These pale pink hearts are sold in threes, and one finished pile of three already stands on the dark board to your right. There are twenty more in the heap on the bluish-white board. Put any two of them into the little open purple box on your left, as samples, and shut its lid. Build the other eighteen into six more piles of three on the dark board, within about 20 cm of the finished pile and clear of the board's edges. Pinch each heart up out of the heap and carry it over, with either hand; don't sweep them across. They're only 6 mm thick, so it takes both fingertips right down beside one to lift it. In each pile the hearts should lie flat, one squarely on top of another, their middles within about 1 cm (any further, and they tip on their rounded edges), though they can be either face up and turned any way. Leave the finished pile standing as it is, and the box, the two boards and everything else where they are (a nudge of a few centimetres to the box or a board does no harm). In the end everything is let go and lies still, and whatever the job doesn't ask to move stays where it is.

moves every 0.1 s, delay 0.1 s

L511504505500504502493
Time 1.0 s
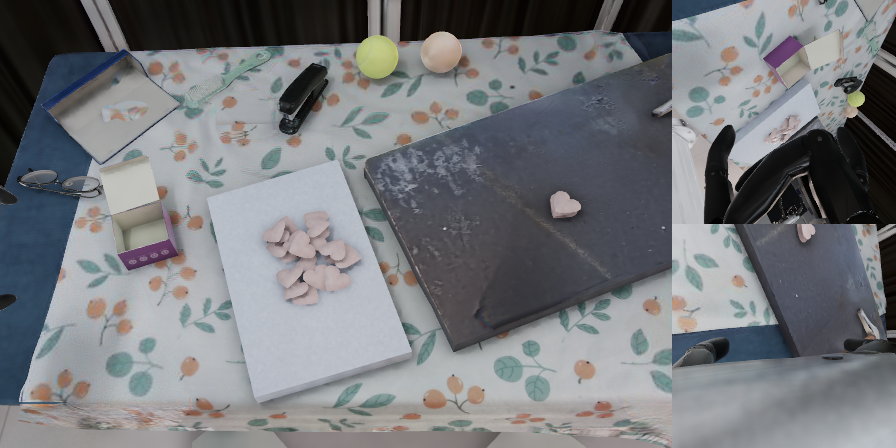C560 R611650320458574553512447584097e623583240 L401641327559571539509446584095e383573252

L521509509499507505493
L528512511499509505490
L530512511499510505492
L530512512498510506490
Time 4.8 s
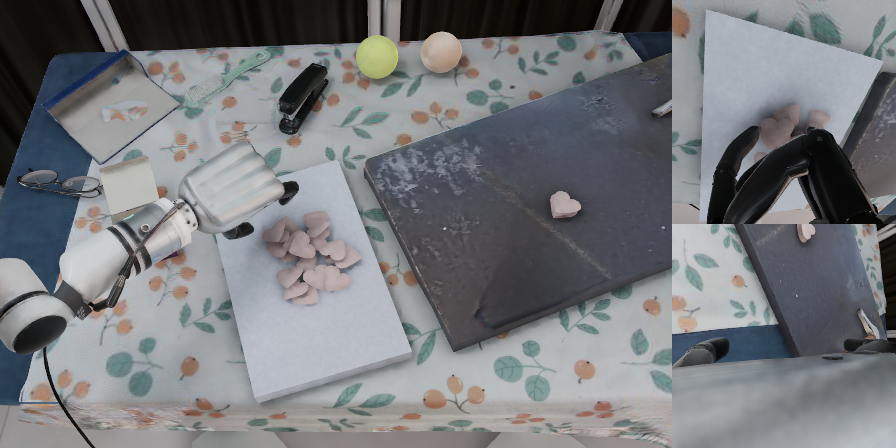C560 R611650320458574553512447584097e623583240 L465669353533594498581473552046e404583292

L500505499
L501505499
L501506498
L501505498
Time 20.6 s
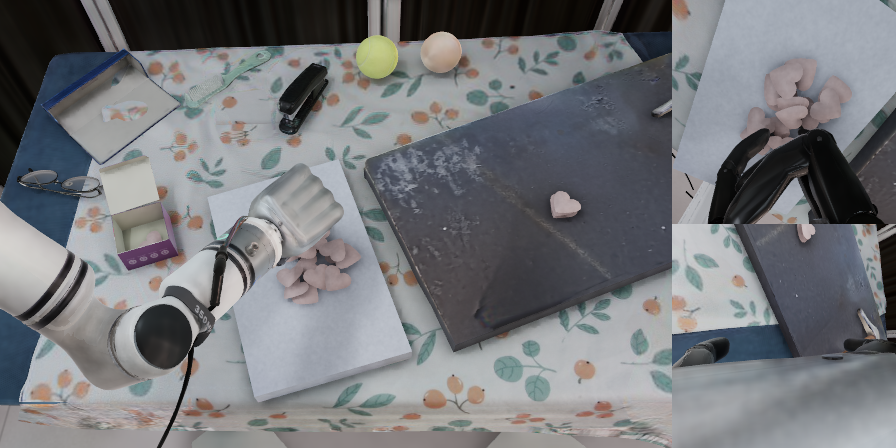C560 R611650320458574553512447584097e623583240 L476668341503600492570503571029e421576304

L498502489498497492518
L497503488497497492510
L497503492498498496500
L498503495499499497500
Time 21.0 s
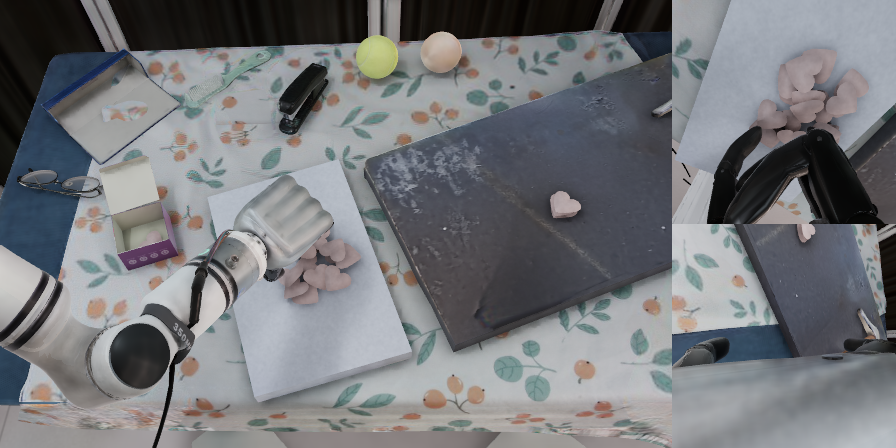C560 R611650320458574553512447584097e623583240 L474669337513599489567499574044e416578301

L499504495499499496500
L498506495499499496500
L498506495498498496500
L498506494498498497500
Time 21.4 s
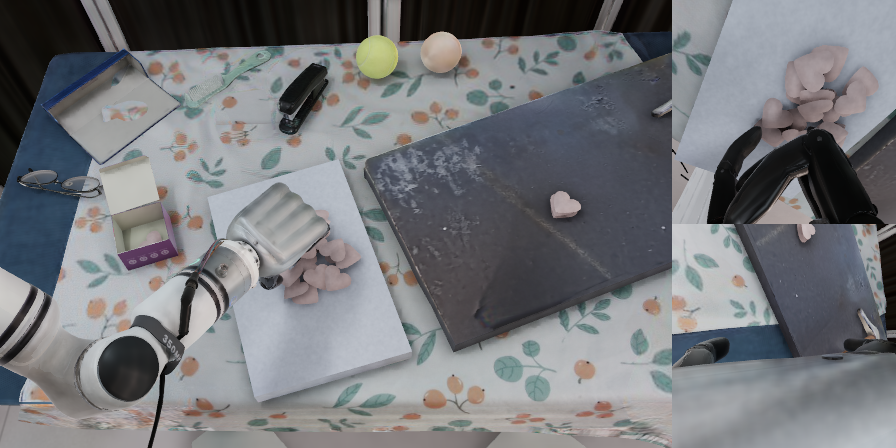C560 R611650320458574553512447584097e623583240 L474671336519597488566496575044e413580299

L499503497
hold
hold
hold
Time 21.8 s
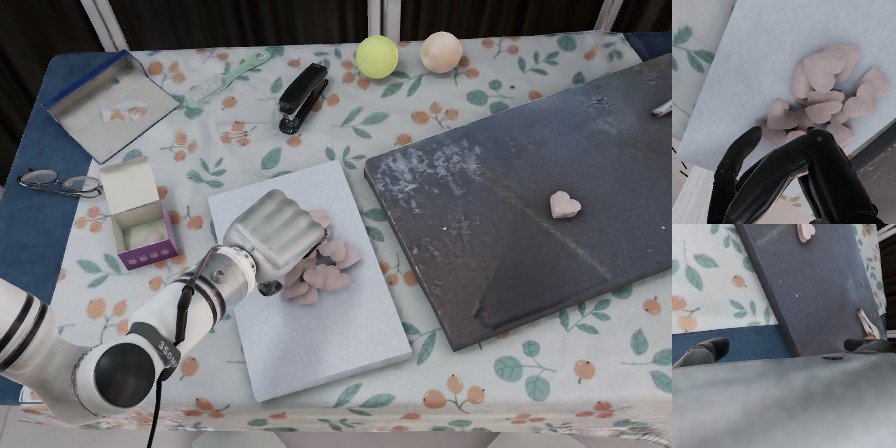C560 R611650320458574553512447584097e623583240 L473672334521597487565496576044e412581298

L500503500500500500496
L500506500
L500508499
L500508499
L500507499
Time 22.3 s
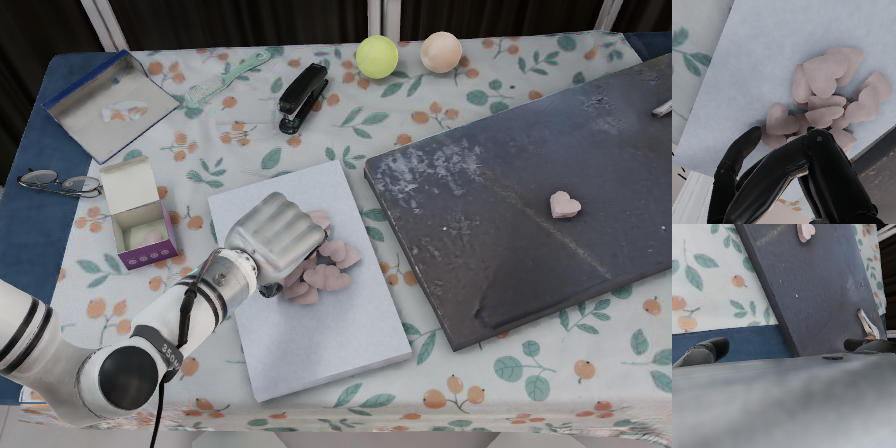C560 R611650320458574553512447584097e623583240 L473674335521597487565496576044e412583298

L500506499
L500504499
L500502499
L500502499500500500485
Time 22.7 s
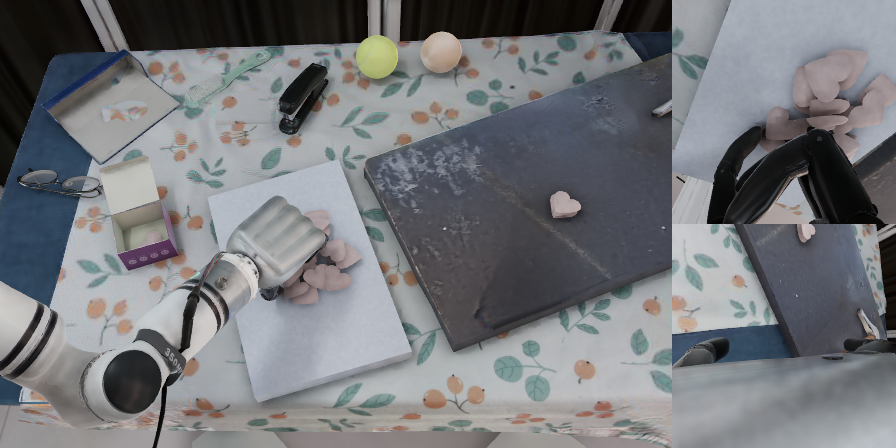C560 R611650320458574553512447584097e623583240 L473676335521597487565496576044e413585298

L500503499500500500485
L500502499500500500481
L500501500500500500487
L500500500500500500491
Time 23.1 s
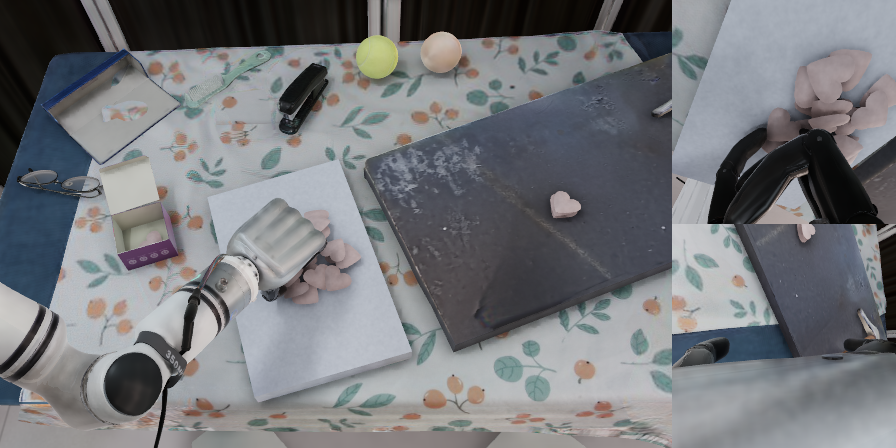C560 R611650320458574553512447584097e623583240 L473676334521597487565496576031e413585298

L500500500500500500491
L500500500500500500492
L500497500
L500494500
L500493500
L501493501
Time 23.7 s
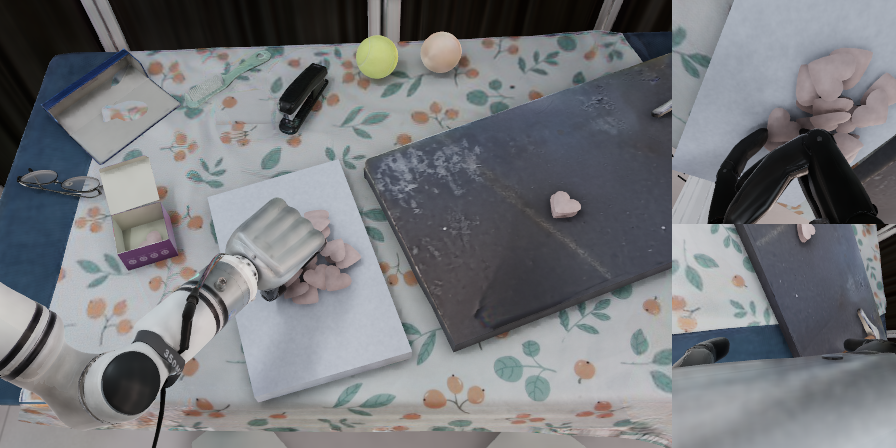C560 R611650320458574553512447584097e623583240 L473675334521597487565496576031e412584298

L501492501
L500491501
L500491501
L500493501
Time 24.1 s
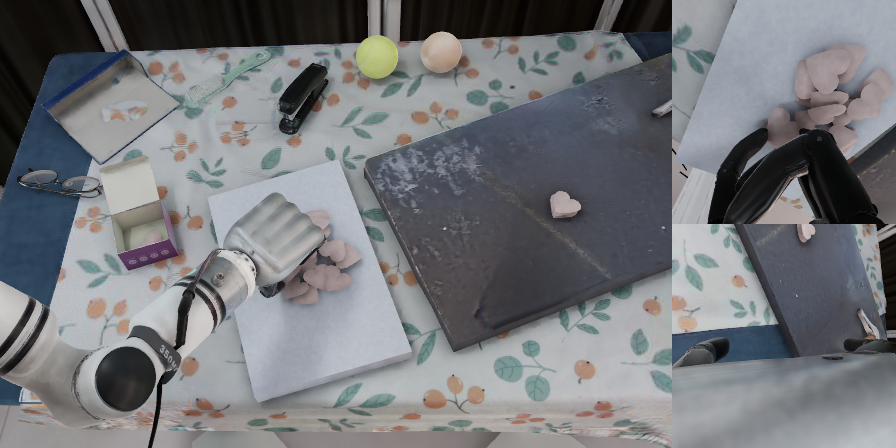C560 R611650320458574553512447584097e623583240 L473673334521597487565496576031e412582298

L501496501
hold
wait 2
L489497505500499500490
L477495509500497501490
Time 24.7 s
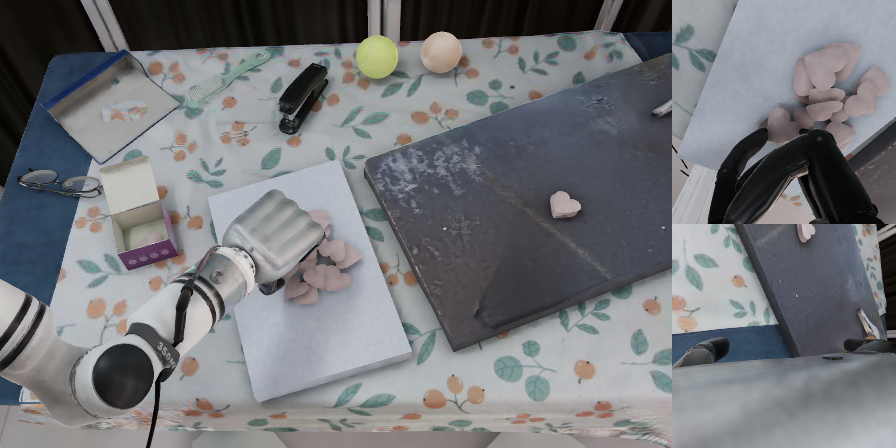C560 R611650320458574553512447584097e623583240 L473671334522597487564496576031e411580298

L468494511501495502490
L468494511500495501490
L468495511500496502490
L467494512500496502490
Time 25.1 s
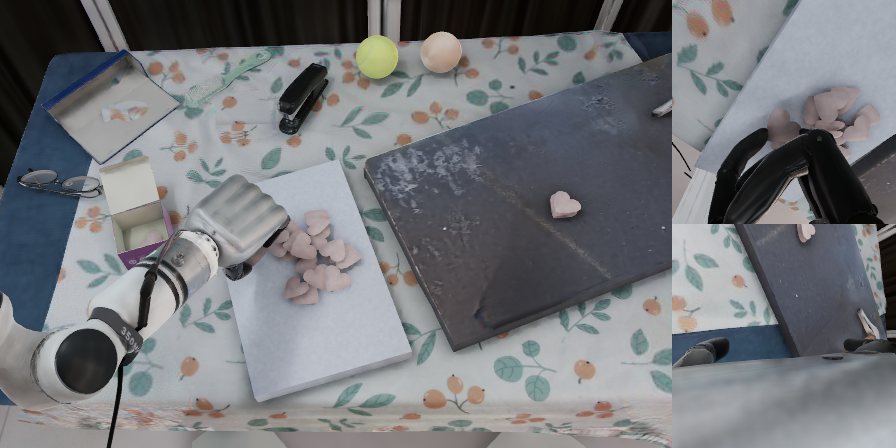C560 R611650320458574553512447584097e623583240 L462669339521597488560497580031e407574296

L467495511500495502490
L466495511500495503490
L467497510500496502490
L466497511500496502490
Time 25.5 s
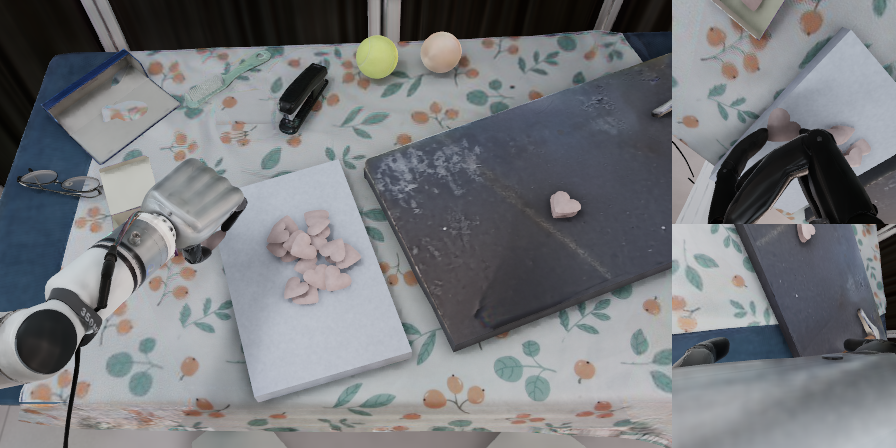C560 R611650320458574553512447584097e623583240 L449666344520597490554498584031e403568293

L465499511500495502490
L466499512500495502490
L466500511500496502490
L467500511500496502490
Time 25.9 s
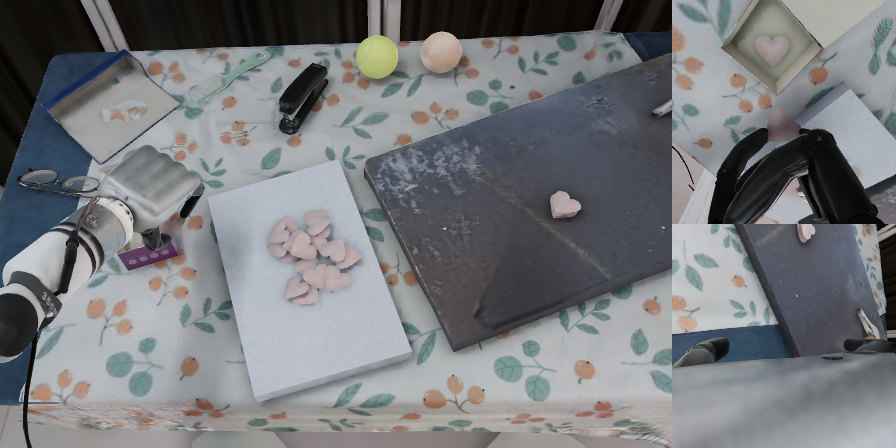C560 R611650320458574553512447584097e623583240 L436666348519598491548499587031e400565289

L470506510500497502490
L475510508
L482510505
L490512502
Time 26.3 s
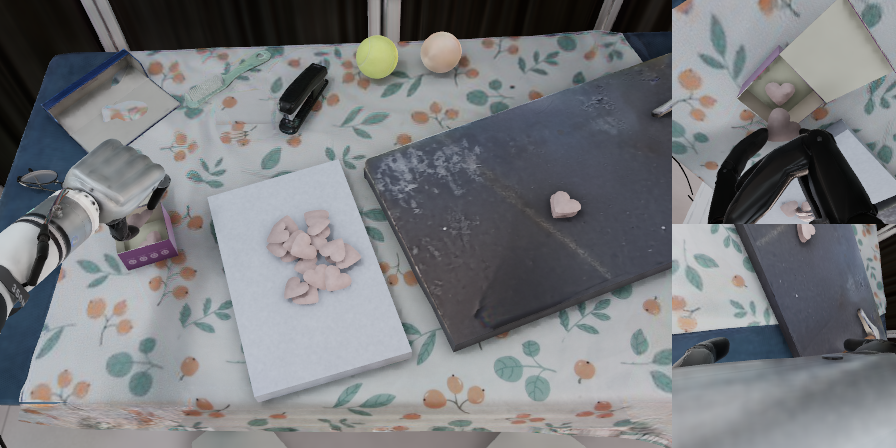C560 R611650320458574553512447584097e623583240 L425668353518598492545499589031e398565287

L495513501
L497513500
L497511500
L498508499
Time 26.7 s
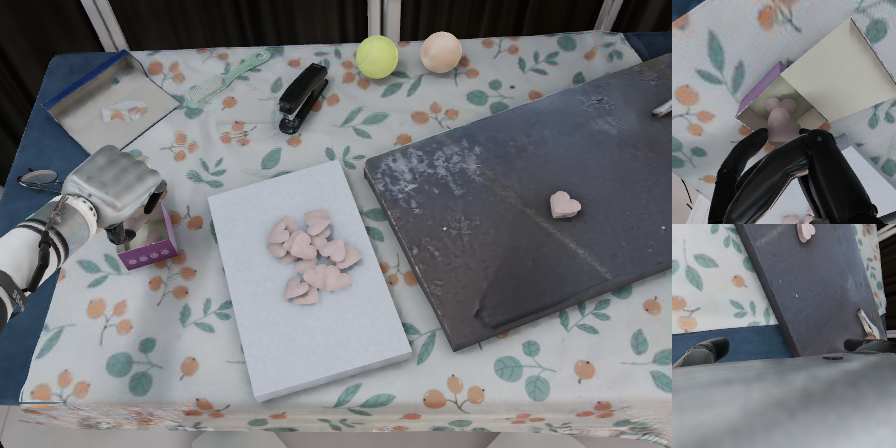C560 R611650320458574553512447584097e623583240 L423672354518598492546499589030e398569287

L499507499
L499508499
L499509499
L499506499
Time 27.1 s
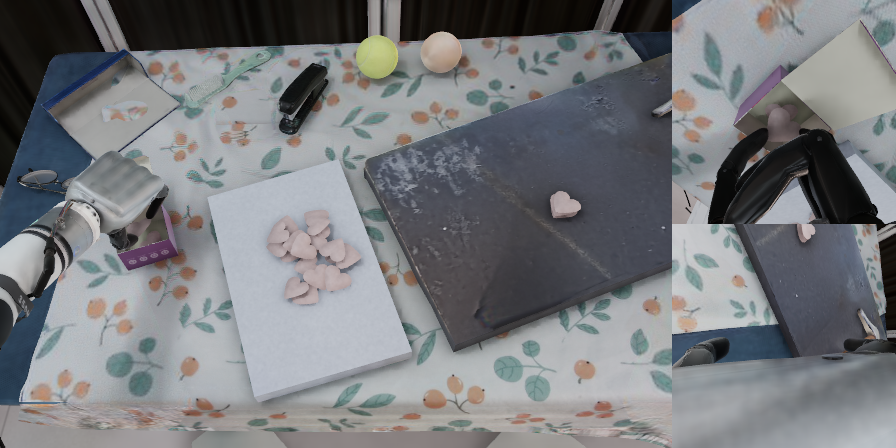C560 R611650320458574553512447584097e623583240 L422675353518598492546499589030e398572287

L499503500499499500514
L499501500500499500507
hold
hold
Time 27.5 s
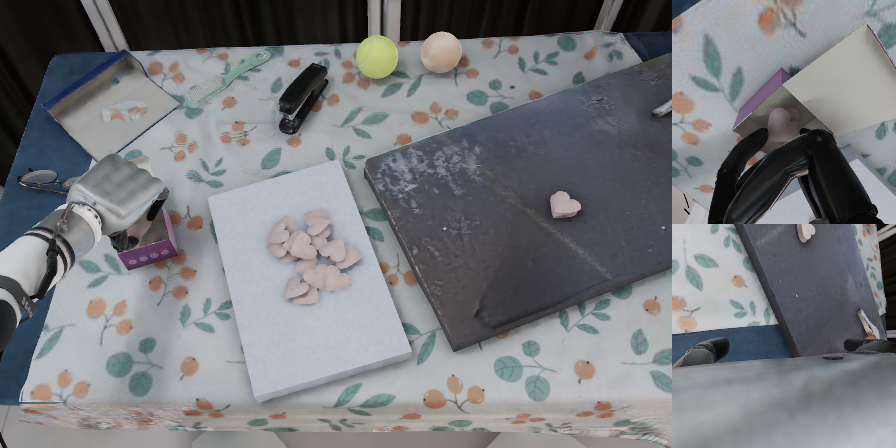C560 R611650320458574553512447584097e623583240 L422676353518598492545500589031e398573287

hold
hold
hold
L500499500500500500518
L500498500500500500518
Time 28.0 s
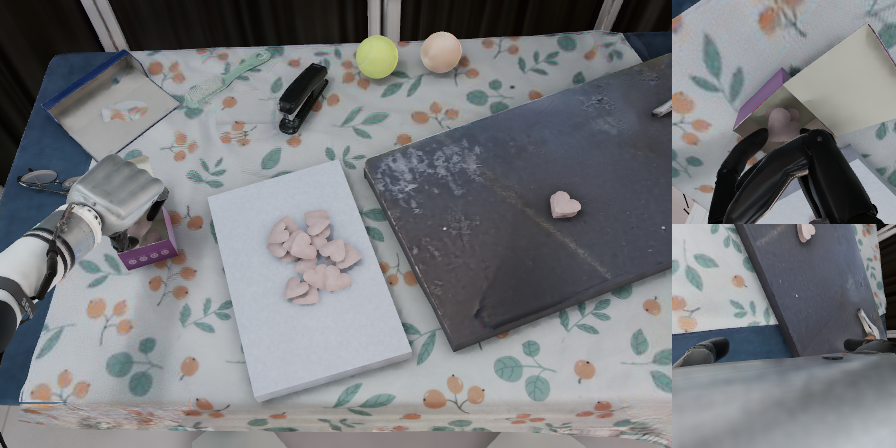C560 R611650320458574553512447584097e623583240 L422676353518598492545500589033e398573287

L500498500500500500509
hold
hold
hold
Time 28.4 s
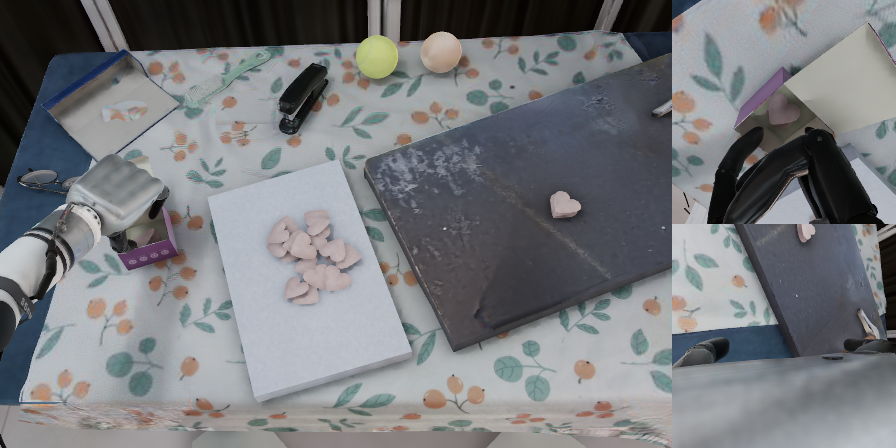C560 R611650320458574553512447584097e623583240 L422676353518598491545500589041e398572287

L500491500500500500508
L500482500500500500508
L499477502498495502505
L499476502496490505500
L501477505495486505500
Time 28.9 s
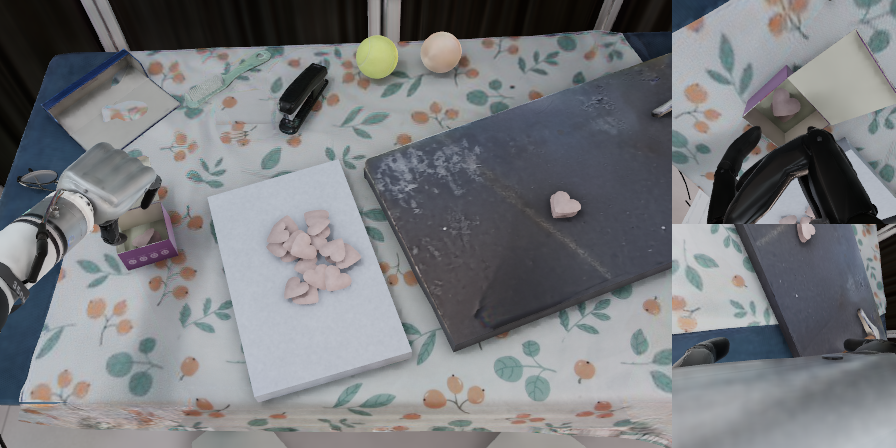C560 R611650320458574553512447584097e623583240 L421669353515598490540503591045e400565289

L499479508495485506500
L497483513495485507500
L495487517495484507500
L494492520495484507500
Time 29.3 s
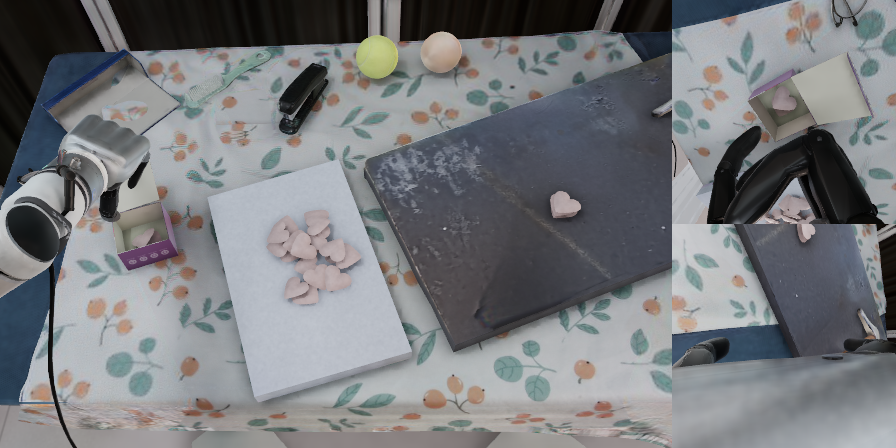C560 R611650320458574553512447584097e623583240 L420661357507599485519513597045e412555297

L494497521495485507500
L498499513497491504500
L499501511497492503500
L495503511496491504500
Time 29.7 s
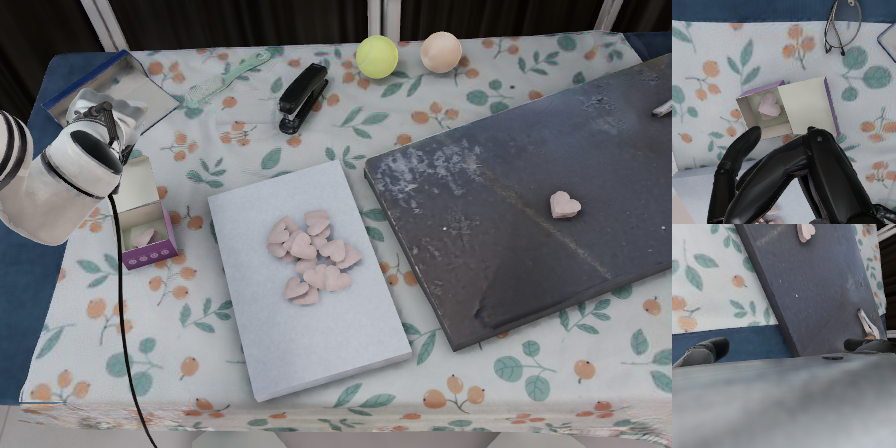C560 R611650320458574553512447584097e623583240 L417660364502598480499520598046e426552304

L498501515498491504500
L498501508499494502500
L499501507499496501500
L497502507498495503500
